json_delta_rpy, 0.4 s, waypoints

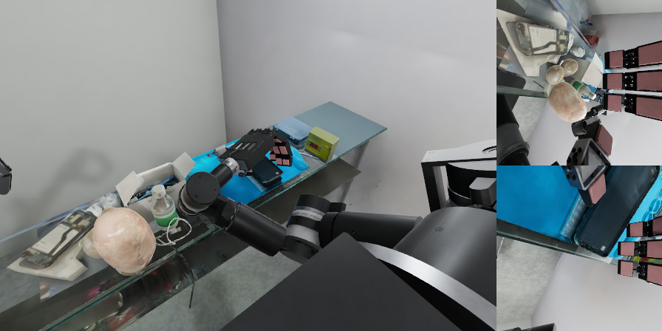R 561 -415 54, 71 -40 -58, -49 -87 2, 70, tips -31 90 161, -3 172 195, -19 187 164, -19 204 134. L 588 173 282, -59 -78 19, -74 62 26, 40, tips -21 -99 156, -32 -139 155, -37 -159 131, -36 -177 103. Base. Head -36 41. Camera 96 -37 595, 61 -44 -66, -58 -81 0

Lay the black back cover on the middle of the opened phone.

{"right": {"position": {"x": -2.1, "y": -2.5, "z": -0.3}, "rotation": {"roll": -0.1, "pitch": 0.2, "yaw": -2.7}, "grip": 0.59, "thumb": {"thumb_x": -0.3, "thumb_y": -0.1, "thumb_z": 0.1}, "index": {"index_x": 0.4, "index_y": 0.4, "index_z": 0.3}, "middle": {"middle_x": 0.4, "middle_y": 0.2, "middle_z": 0.1}}, "left": {"position": {"x": -0.2, "y": 0.1, "z": 0.0}, "grip": 0.32, "thumb": {"thumb_x": 0.7, "thumb_y": -0.2, "thumb_z": 0.1}, "index": {"index_x": -0.1, "index_y": 0.0, "index_z": 0.0}, "middle": {"middle_x": 0.3, "middle_y": -0.7, "middle_z": 0.5}, "ring": {"ring_x": 0.0, "ring_y": 0.2, "ring_z": -0.1}}, "base": {"forward": 0.0, "left": 0.2, "turn_left": 0.0}}
